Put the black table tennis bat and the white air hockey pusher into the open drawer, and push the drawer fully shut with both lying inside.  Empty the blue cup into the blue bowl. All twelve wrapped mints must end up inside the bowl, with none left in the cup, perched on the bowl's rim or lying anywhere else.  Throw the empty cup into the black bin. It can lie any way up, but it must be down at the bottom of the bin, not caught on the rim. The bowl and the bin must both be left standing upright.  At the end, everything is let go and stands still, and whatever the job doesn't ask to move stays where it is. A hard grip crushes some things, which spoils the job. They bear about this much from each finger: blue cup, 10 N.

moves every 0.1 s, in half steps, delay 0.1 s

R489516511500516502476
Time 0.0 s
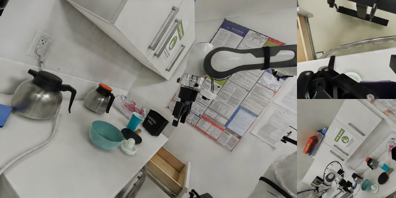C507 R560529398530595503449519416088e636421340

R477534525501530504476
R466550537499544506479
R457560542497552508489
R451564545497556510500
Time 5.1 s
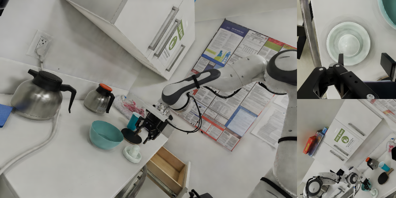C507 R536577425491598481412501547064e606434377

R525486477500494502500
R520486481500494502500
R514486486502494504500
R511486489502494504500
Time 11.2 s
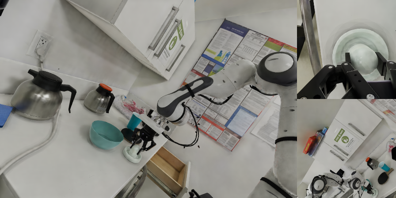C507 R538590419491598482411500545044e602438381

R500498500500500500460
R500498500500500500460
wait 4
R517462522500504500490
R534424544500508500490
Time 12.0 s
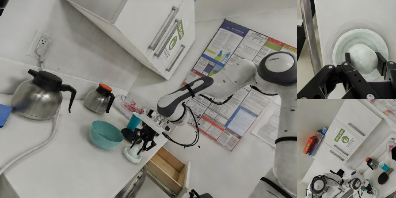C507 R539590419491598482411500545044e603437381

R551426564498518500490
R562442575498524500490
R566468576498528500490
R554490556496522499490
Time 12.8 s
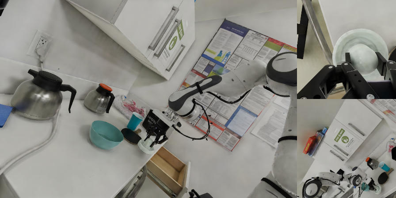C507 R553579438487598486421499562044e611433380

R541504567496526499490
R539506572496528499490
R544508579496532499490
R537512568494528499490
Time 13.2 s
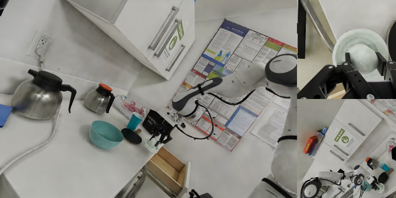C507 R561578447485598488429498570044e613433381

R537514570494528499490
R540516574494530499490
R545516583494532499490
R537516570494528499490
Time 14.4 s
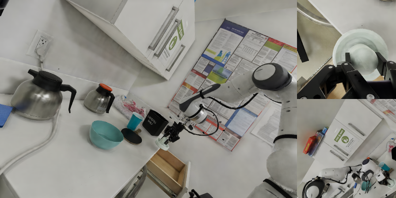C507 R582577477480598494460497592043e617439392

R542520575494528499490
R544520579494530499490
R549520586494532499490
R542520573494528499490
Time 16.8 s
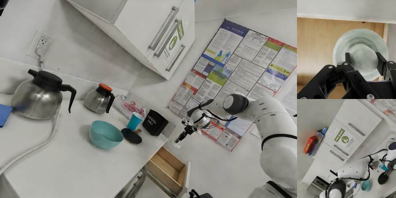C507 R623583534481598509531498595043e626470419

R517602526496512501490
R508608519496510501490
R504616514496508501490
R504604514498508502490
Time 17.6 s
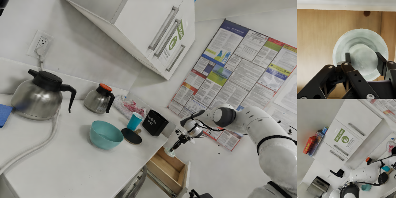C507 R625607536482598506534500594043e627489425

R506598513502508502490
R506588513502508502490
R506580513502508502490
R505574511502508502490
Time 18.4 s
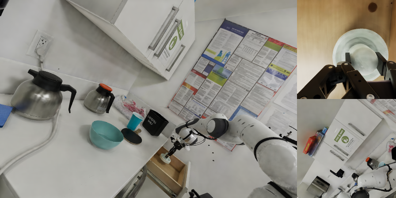C507 R625623537482598507533499594043e629505426

R506550503500508502490
R506550499498508502490
R508546499498508502490
R508540497498508502490
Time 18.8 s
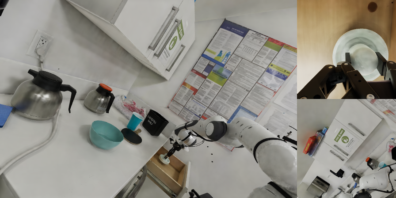C507 R625626538482598508534499594043e629508426

R508534497498508502490
R508530497498508502490
R507528495498508502490
R507530495498508502490
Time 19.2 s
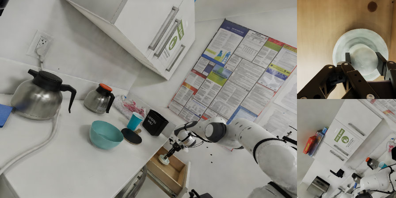C507 R625627538482598508534499594043e630510426

R509528495498506502490
R508520497
R506510501
hold
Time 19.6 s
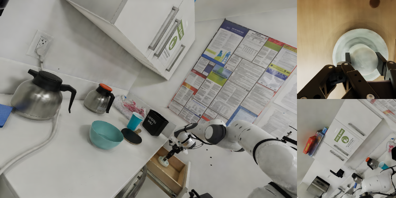C507 R626631537480598507537500593043e631513426

R498496502
R498496500
hold
hold
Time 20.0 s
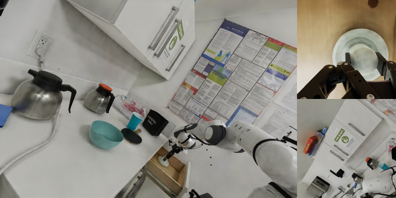C507 R625631538480598508537500593043e632514425

hold
hold
hold
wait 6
R500496498
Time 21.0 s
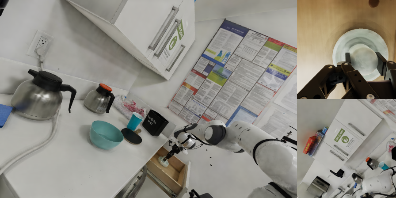C507 R625631538481598508537500593043e631514425

R502496500
R502496500
hold
hold
hold
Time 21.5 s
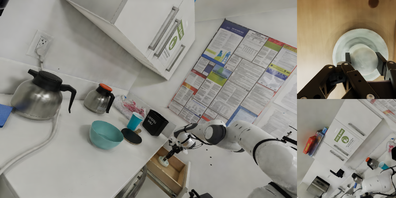C507 R625631538481598508537500593043e631513426

hold
hold
R500500500500498500521
R500500500500498500521
R500496500500498500521
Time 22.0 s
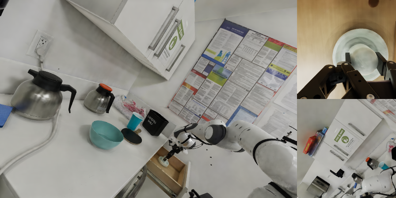C507 R626631538481598508537500593047e631513426

R500492500500498500514
R498444496
R497398492
R483362474502498512523
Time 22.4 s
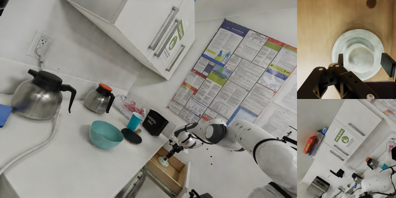C507 R626627538481598508537499593064e631509426

R468344454505496522523
R448346426509496535521
R435358401510494543511
R419386373508494547500
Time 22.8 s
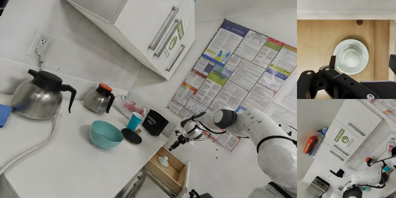C507 R621603540472595514536496593087e630488425

R442446378503496536500
R436458377503496536500
R432464408508498531500
R421452436512498533500
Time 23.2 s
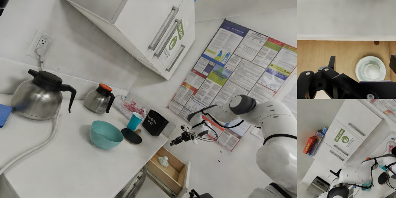C507 R610591525454588515534502594087e634467418

R419448452514500530500
R440456471513500525500
R441464479513502523500
R436472486513502523500
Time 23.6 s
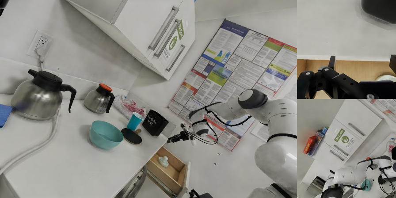C507 R598586516442580517532503595087e636459414

R424474490513502526500
R439480498513504523500
R437480500513504523500
R436480502513504523500
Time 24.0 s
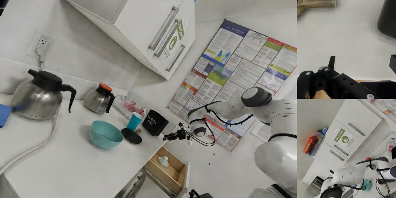C507 R586584511434573519530503595087e637457413

R426478501513504525500
R440482508511504521500
R437482508511506521500
R433484511513506523500
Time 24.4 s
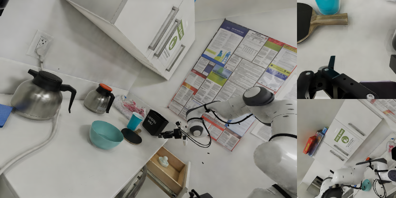C507 R574582506427565520528503596087e637457413

R423484510513506526500
R439490514511506523500
R438492516511506523500
R434490519511508525500
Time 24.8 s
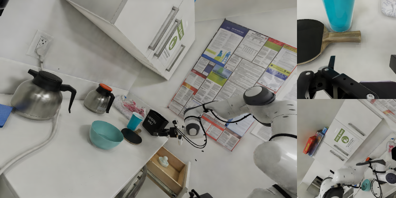C507 R562580501421558521527502596087e637458413

R426488518512508529500
R436488522511508525500
R443488525511506525500
R451486530509508523500
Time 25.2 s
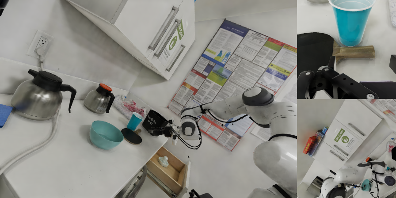C507 R551580497416550522526501597087e636460415

R458484534509508523500
R463482539509508523500
R469482542509508521500
R476482545508508519500
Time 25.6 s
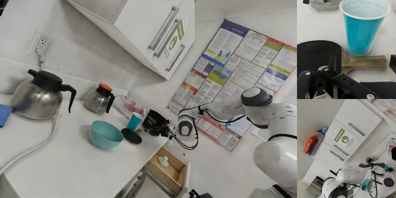C507 R544580494414545522525501597087e635462416

R480482549507510519500
R482482551507510519500
R482482551507510519500
R482484551506510517500
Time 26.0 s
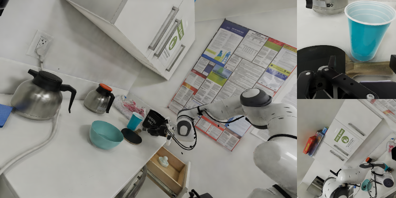C507 R541580493412542522525501597087e635463416

R486484550506510517500
R490484552506510515500
R497484555506510515500
R499484557506510513500
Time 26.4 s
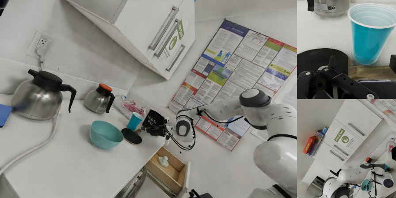C507 R538579492411540522525501597087e635464417

R501484556506510513500
R501484554506510513500
R502488548505508511500
R503492536503506508500
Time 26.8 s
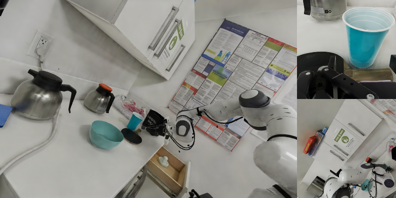C507 R538578496411537525527500596087e636465417

R501496522501504504500
R497496508
R496496499
R497498494
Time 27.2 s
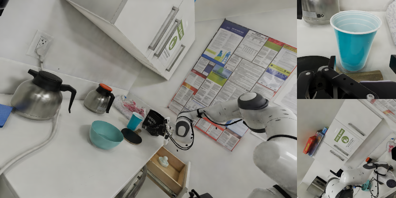C507 R539578500410534527529500596087e637467419

R499498494
R501500496
R503500496
R503500496
R503500496
R503500496
R503500496
R503500496
R503500496
R503500496
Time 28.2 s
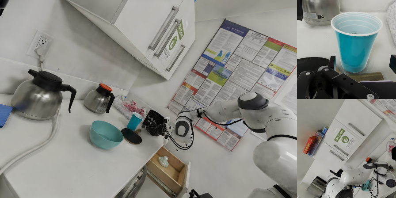C507 R538577500410534527529500596087e637467419

hold
hold
hold
hold
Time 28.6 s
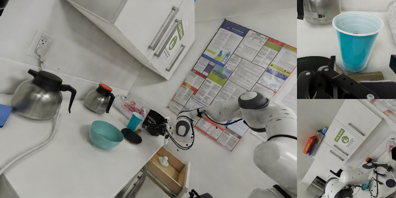C507 R539577499410535527529500596087e636466418

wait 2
R481512510
R462520521
R445526527
R432532533
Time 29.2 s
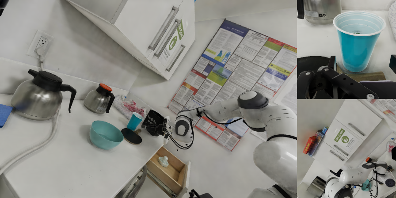C507 R537578499410536526528500596087e635467418

R430538535
R436540536
R456534534
R464532535501504504500
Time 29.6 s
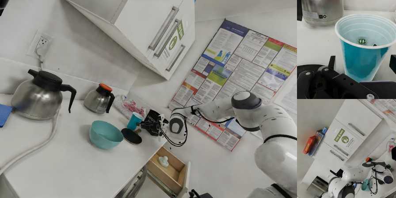C507 R527580501410536525527500596087e629471420

R470528534501504504500
R478526531501504504500
R477526527
R477524525
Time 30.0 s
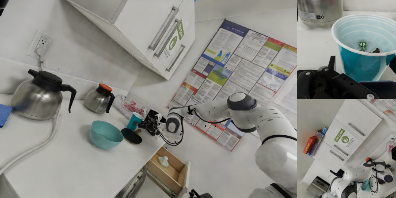C507 R523582503410536526527500596087e626475421

R481522523
R487522522
R490520519
R496516515
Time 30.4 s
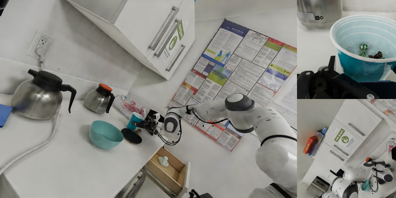C507 R521583504410536526527500596087e625477422

R501512508
R502510502
R504508499
R504508499
R504508499
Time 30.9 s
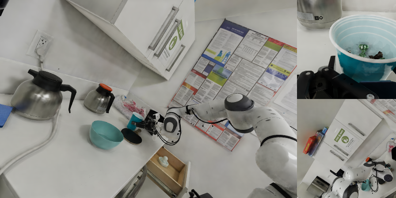C507 R520583504410535526528500596087e624478422

R504508499
R504506501
R504506501
R502504502
R502504502
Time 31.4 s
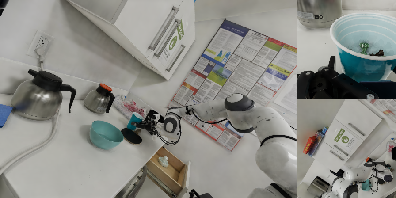C507 R521584503410536526528501596087e625478422

hold
hold
hold
hold
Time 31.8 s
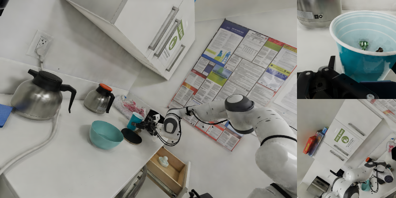C507 R521584503410535527529500596087e625478422

R496498502
R498498502
hold
hold
